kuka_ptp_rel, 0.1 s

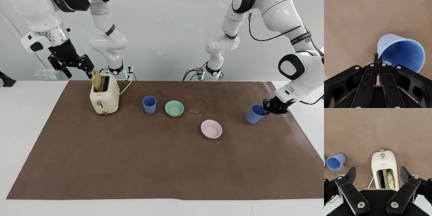R joints 4 -4 -3 -91 1 86 7, 523 -375 360, -2 3 -100, -8 -100 -3, 88. L joints 13 6 -1 -114 -5 117 45, 545 546 115, -3 -10 -99, -44 -89 10, 3. Camera 993 -39 788, -59 1 -81, 1 100 1

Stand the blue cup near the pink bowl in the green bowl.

L: PTP_REL {A1 0.00, A2 -0.09, A3 0.00, A4 0.14, A5 0.01, A6 -0.22, A7 -0.02}
L: GRIP(0.0)
